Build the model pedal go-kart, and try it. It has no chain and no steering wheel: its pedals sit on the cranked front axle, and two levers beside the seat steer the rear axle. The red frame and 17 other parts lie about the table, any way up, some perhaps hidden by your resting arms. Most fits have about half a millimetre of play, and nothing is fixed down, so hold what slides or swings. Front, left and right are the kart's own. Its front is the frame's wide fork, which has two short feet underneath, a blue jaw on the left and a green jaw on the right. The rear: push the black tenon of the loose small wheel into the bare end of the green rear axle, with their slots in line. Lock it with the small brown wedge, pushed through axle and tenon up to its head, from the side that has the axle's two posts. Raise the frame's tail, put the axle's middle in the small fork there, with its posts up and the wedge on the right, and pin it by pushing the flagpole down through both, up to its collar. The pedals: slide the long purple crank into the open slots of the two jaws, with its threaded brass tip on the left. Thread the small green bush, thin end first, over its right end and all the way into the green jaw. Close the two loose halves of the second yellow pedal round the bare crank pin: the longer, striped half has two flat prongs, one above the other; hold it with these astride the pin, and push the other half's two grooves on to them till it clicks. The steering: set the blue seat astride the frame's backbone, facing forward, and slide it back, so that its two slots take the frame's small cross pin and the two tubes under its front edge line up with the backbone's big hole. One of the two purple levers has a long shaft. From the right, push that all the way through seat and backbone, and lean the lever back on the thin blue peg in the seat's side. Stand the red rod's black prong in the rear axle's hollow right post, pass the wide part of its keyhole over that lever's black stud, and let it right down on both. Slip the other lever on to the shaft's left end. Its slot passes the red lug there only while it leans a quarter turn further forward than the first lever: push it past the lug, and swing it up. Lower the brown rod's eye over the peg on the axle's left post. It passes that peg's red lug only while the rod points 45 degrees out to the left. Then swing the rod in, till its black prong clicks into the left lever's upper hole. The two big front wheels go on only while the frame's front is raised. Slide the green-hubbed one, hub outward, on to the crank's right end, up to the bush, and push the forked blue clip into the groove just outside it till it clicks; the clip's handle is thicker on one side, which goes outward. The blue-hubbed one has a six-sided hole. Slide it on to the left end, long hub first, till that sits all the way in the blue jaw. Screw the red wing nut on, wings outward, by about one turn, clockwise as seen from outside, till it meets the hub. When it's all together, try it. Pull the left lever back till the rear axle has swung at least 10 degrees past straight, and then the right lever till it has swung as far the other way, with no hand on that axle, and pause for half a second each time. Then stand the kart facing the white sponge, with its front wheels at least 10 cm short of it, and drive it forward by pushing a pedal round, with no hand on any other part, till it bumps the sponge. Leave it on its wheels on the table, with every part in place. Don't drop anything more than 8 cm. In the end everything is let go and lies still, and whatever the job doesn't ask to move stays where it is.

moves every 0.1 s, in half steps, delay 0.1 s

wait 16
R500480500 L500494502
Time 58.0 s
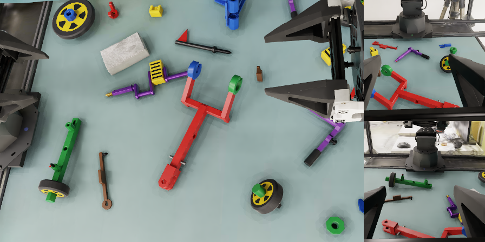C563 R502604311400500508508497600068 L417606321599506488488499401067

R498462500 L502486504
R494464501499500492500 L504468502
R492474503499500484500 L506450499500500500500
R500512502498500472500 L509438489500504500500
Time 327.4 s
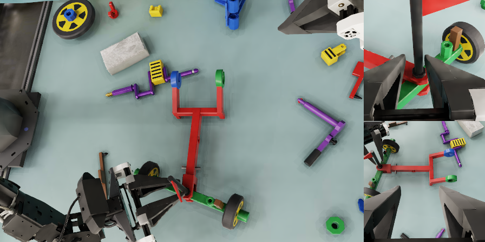C563 R508581313424564509512500599038 L457659285589530535538498407018

L483466489497498494500
L483466487499500494500
L489470491497500494500
L491472493499500494500
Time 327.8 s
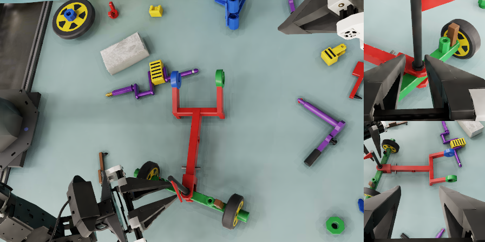C563 R508581313424564509512500599038 L454657284589530535538498407018

L491472493499500494500
L489470493499500494500
L487470491
L491472493
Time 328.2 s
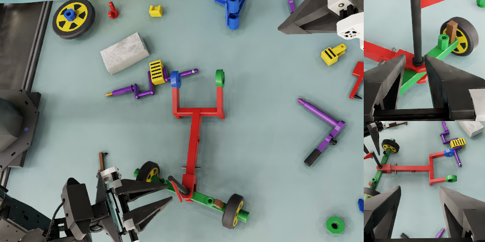C563 R508581313424564509512500599038 L452657283589530535537498407018

L497472494497500494500
L500474498
L502476498
L502476498
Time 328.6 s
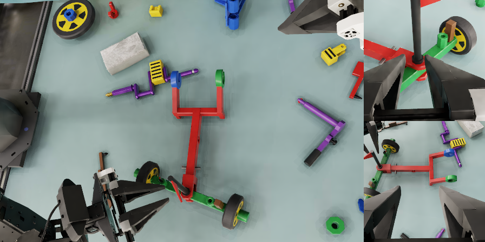C563 R508581313424564509512500599038 L451656283589530535537498407018

L502476498
L502478498
L502476498
L502476496
L502482496
L502484496
L502484498
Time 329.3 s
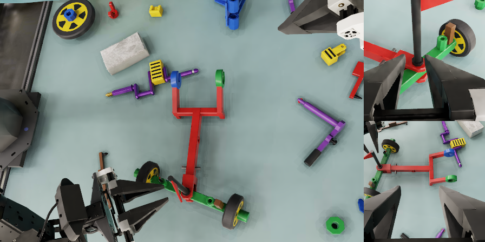C563 R508581313424564509512500599038 L451655282589529535537497407018

L502484498
L502486498
L502490498
L502490498
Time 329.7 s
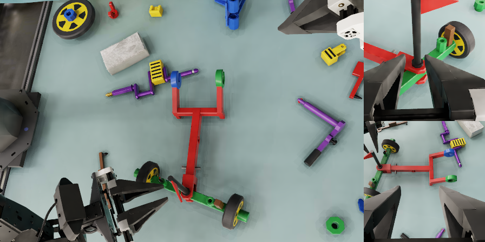C563 R508581313424564509512500599038 L451655282589529535537497407018

L502490498
L502490498
L502490498
L502490498
L502492498
L502494498
L500496498
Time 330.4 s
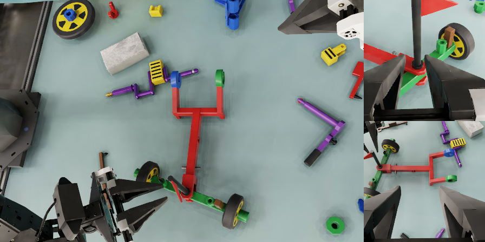C563 R508581313424564509512500599038 L451654282589528535538497407018

L500496498
L502494498
L502494498
L500496498
L502496498
L502496500
L500496498
hold
L502496498
L486492495
L467490491500498502500
L469472515505490508500
L479456540507484513500
L492464545505484512500
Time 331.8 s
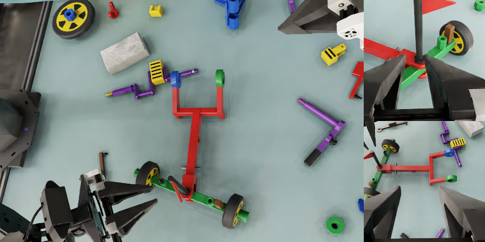C563 R508581313424564509512500599038 L447651282588530537539499408018

R492500503 L497466558503482514500
R486502503502498496500 L500466568504480518500
R480502504 L501458576504478520500
R470504507501500494500 L497456579502478522500
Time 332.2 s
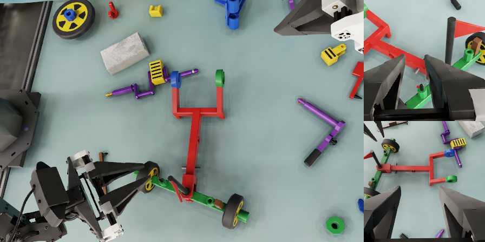C563 R506582313424565509511500599038 L446643292580536547548506413018

R461506509503500492500 L494454573498482524500
R461506509503498492500 L495458561496484522500
R451508512503498492500 L491456559492486523500
R443512515503498490500 L487452559490488523500
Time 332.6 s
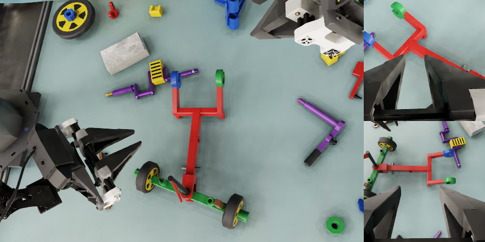C563 R500583314428569509510498599038 L444636304569547555555516418018

R451508514503498492500 L492458547490492519500
R447514517503498490496 L488458545488496519500
R439516519503498490500 L482454546486498521500
R453514514501498492500 L489464535487498515500
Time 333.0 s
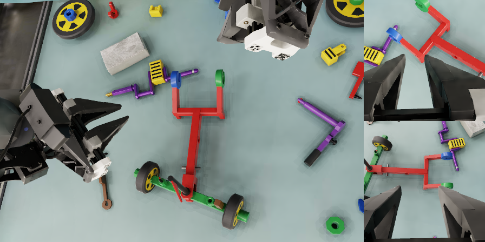C563 R489587317433574509508495600036 L440629313559559555555521419019

R453516516501498494500 L489462531485502513500
R445520519501496492500 L482458530483506515500
R453516516501498494500 L488460525485504511500
R453520518501498494494 L486458523483506510500
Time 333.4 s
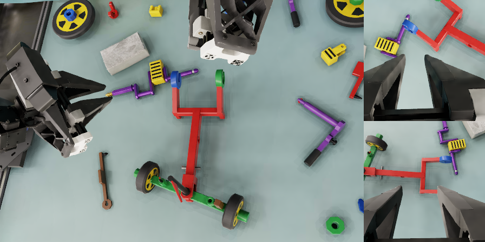C563 R480592320439579509505493600035 L435623320553569549550521416019

R448526521501496492494 L482454522481512510500
R456522520501498494500 L485458517485510507500
R456524520501498494500 L485454515484514503500
R452530522501498492500 L483450512482520502500
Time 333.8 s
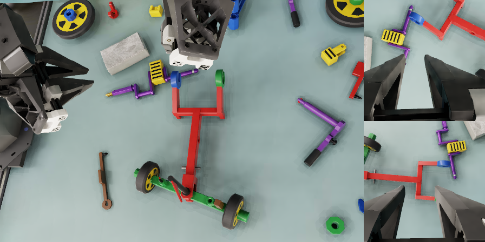C563 R471599323444582508503492600030 L430616324551577539543517411019

R460524520501498494500 L489454509484516499500
R460526522501498494500 L487450507484518495500
R456532522501496494500 L484442501484524495500
R466524519 L490448503487518493500
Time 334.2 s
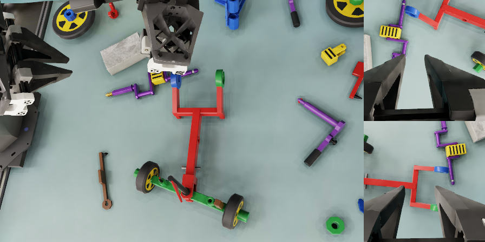C563 R463607326449586508500491600030 L425608326554581525530510405019

R466526519500498496500 L490448503489518491500
R462532523499498494500 L484444497489524489500
R469522519 L490452499491518489500
R471526519500498496500 L492452499493516487500
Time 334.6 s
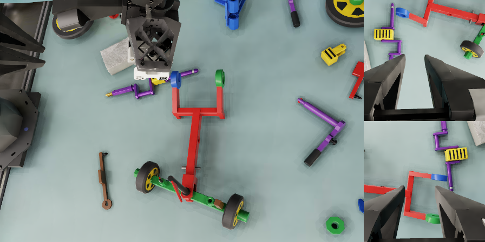C563 R455616329454589507497491600030 L419599326559579513517503402019

R468530523502498496500 L492448495493520485500
R475520518 L498458496495514488500
R475522518500498498500 L498458496495514486500
R472530522500496498500 L495456492497518486500
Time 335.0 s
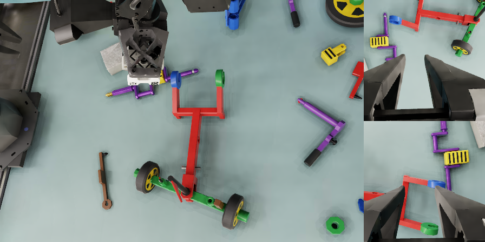C563 R450624332459591506495491600030 L415592326566575504507500400019

R468542525500498496500 L494452497499516484500
R470542527500498496500 L496454496499514484500
R472540522500498496500 L499462494499512486500
R474538522500498496500 L502466496499510488500
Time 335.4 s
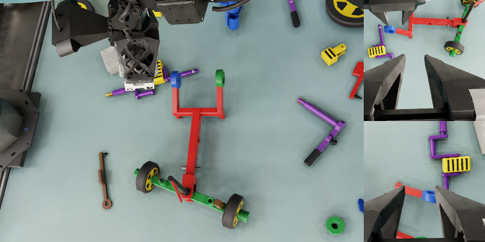C563 R445636336465593505492492599030 L410586325571570497496500400019

R476534522500498498500 L506470496499510490500
R480530520500498498500 L508474497499508490500
R482528520500498498500 L512482499497502494500
R484526519500498500500 L516486499
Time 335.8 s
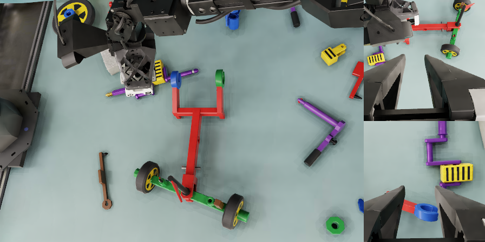C563 R441648339470595503490493599030 L408582324575566493490501400019

R485524517500498500500 L518490498
R485520517500498500500 L518492498
R485516515500498500500 L518494498
R487512515 L518494498
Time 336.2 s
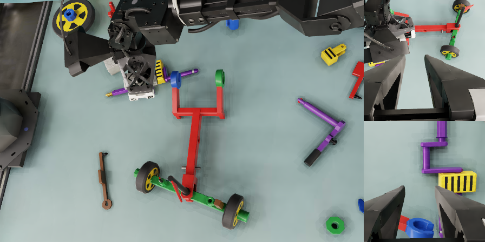C563 R439657341473596502488494599030 L408581324575565493490501400019

R489508513500500502500 L518494498
R489502511 L518494498
R491492509 L520494498
R491486507500500504500 L520494498
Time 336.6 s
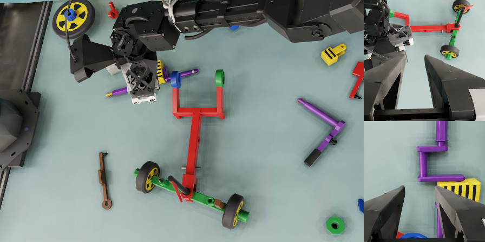C563 R438664343476597502487495599030 L408581324575565493490501400019

R489482507 L520494498
R491486507 L520494498
R493482507 L520494500
R492478505501500506500 L520494498
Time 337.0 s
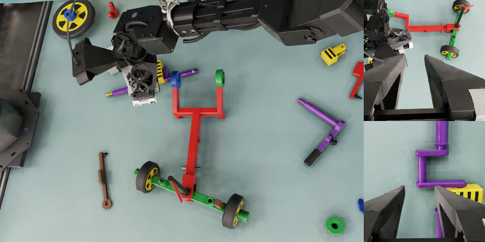C563 R437668343477597501487496599030 L408581324575565493490501400019

R492480505501500506500 L520494498
R490480505501500506500 L520494498
R491476507501500508500 L520494498
R492470505503500508500 L518496498
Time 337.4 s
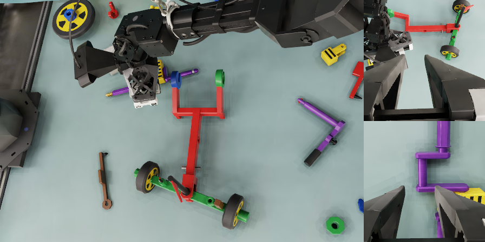C563 R436670343477597501486496599029 L408581324575565493490501400019

R495468506501502506500 L516496501
R498468504 L510498499
R496468504 L510498501
R496468504 L508498501
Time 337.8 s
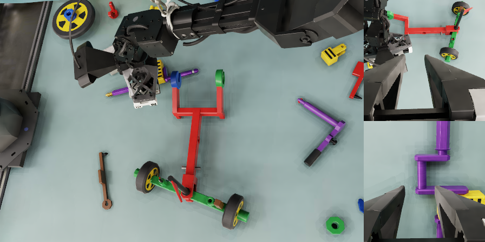C563 R436670343476597501486496599029 L409581324576565493490500400019

R496468504 L508498501
R496468504 L508498501
R496468504 L508498501
R496468504 L508500501
R496468504 L508500501
R496470504 L508500501
R496470504503500506500 L508500501
R496472502 L508500501
R496482500 L508500501
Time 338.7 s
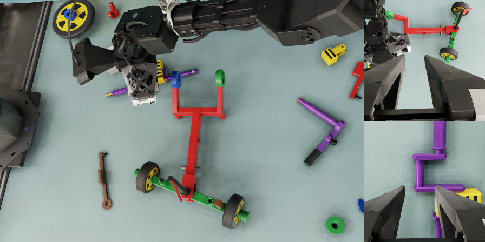C563 R436668344475597501487495599029 L409581324576565492490500400019

R498490498 L508498501
R500492498 L508500501
R500492498 L508500501
R498490498 L508500501
R498490500 L508500501
R500492500 L508500501
R500492498 L508500501
R498490498 L508500501
R498490498 L508500501
R500492498 L508500501
R498492498 L508500501
R498494500 L508500501
R500496498 L508500501
R500494500 L508500501
R500496498 L508500501
R500496498 L508500501
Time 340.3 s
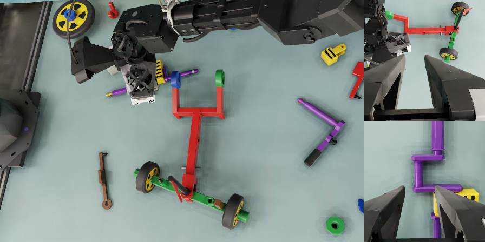C563 R436667344474597501487495599029 L409581324576565492490500400019

R500496498 L508500501
R500496498 L508500501
R500496498 L508500501
R502496500 L508500501
R502496500 L508500501
R502498498 L506500501
L506500501
L504500502
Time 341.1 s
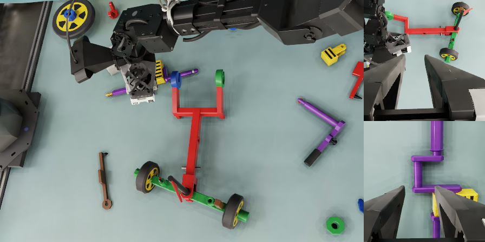C563 R435667344474596502487495599029 L410581324576565493490500400019

L504500502
L504500502
L504500502
L504498500
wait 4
R496508498
R492516495
R490520497
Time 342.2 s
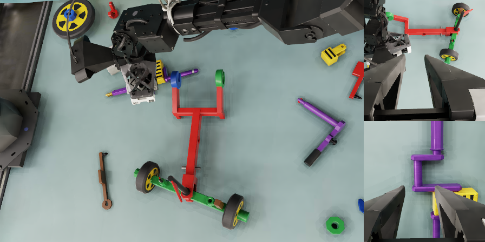C563 R436667344474596502487494599029 L410581324576565493491500400019

R486528497500500502500
R486536495
R488538495
R491534493
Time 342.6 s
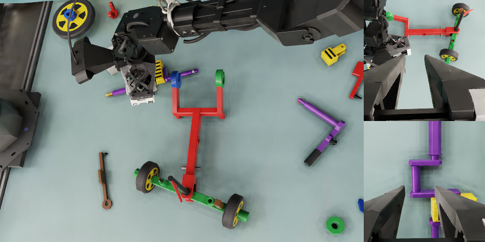C563 R434669345472596503487494599029 L410581324576565493491500400019

R491532493
R489532493
R489532493
R491526491
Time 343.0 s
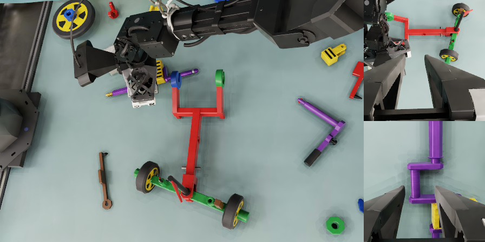C563 R434672345472596503487494599029 L410580324576565493491500400019

R491522491
R491522491
R491526491
R491524491
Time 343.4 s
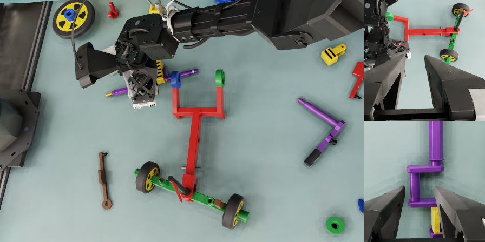C563 R433673345472596503487494599029 L410580324576565493491500400019

R491522491
R491516491
R493516491
R493516491
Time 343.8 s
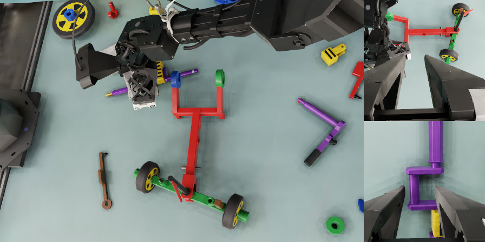C563 R433674345472596503487494599029 L410580324576565493491500400019

R493516491
R493516491
R493516491
R493516491
R495512492
R497506494
R498502498
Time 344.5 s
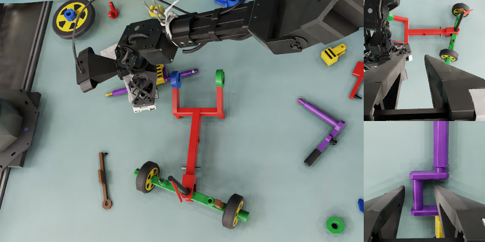C563 R433676344473596502487494599029 L410580324576565493491500400019

hold
hold
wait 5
R500500500498502500471
R500500498498500500471
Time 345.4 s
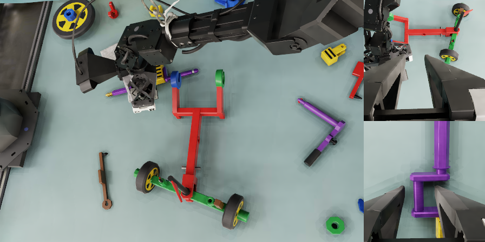C563 R432676344473596502487494599023 L410580324576565493491500400019

R500500500500500500485
R500500500500500498493
R500500500500500498493
R502500500500500500493
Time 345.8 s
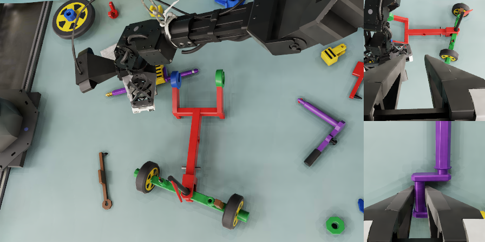C563 R432676344473596501487495599009 L410580324576565493491500400019

hold
hold
hold
hold
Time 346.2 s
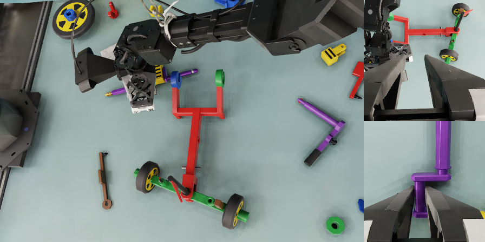C563 R432676344473596501487495599009 L410580324576565493491500400019

R504502502
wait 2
R504500502
hold
R500486500 L508504499496496504500
R500470500 L516508497495492508500
R506454503496502498493 L530518495489486515500
R509436509494506499493 L540522495487482517500
R522424520484510499493 L550530496486476521500
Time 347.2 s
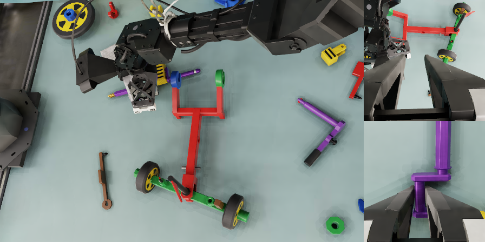C563 R434675342476597499487498599009 L414583324572569494498494400019

R535420535476516498493 L554534493484472523500
R548418544470520497493 L556538493486470523507
R554418544465520495493 L555540491488470521507
R533434529476512500493 L536526493493482513500
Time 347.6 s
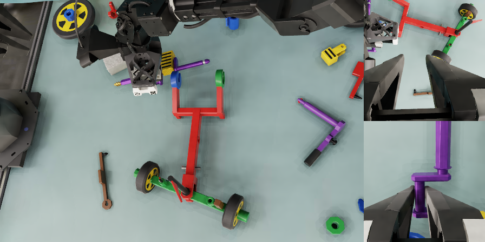C563 R441666345481597486496514599009 L424590323562579499518485403023

R532440521474510502493 L534526493495480512505
R537440515466508503493 L542532494493472515500
R548446516460510503493 L551546490492466519507
R554458525458512504493 L551548488494464519505
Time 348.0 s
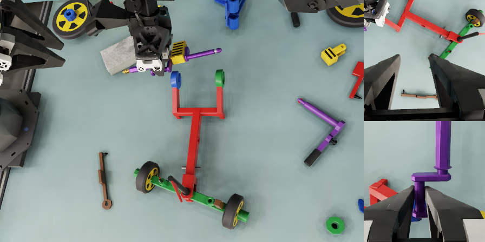C563 R448659348482593468502533594009 L433597322553585504536482408029

R538470521472510504493 L532530493497478512500
R533482513472508506493 L529530491499478510500
R533488507467508509493 L536536493499470510500
R527488506473506508493 L526528494499478508500
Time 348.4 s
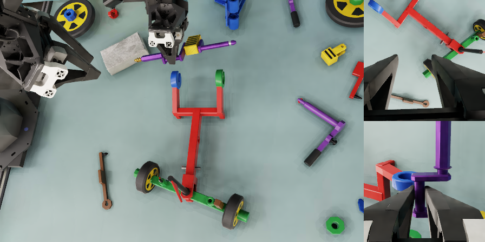C563 R455657351478585452507550586009 L441606320543590510554483417033

R530492518473512508493 L525532492501478508500
R531500515469514511493 L531538491503470508500
R523498510477510508493 L521528492503480506500
R519500506479510508493 L521530492502480504500
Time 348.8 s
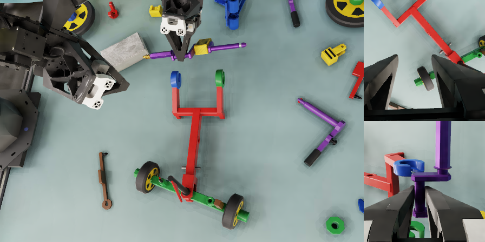C563 R460657353471575441510564576009 L447615318534593516568487428033

R518502496479508510493 L526536494504472504500
R510502481483506508493 L527548490504468506500
R506502473490504505493 L527550486506470505500
R500496480496502504493 L525548490508470505500
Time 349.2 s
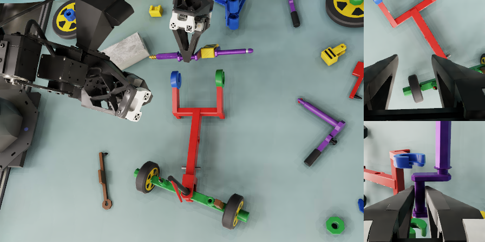C563 R462659351466568434511572569009 L452625316526594522580491441033

R499488490 L523546490508472503500
R497484492 L519542490508474501500
R499484494 L517540492508474501500
R497484494 L513536493510476501500
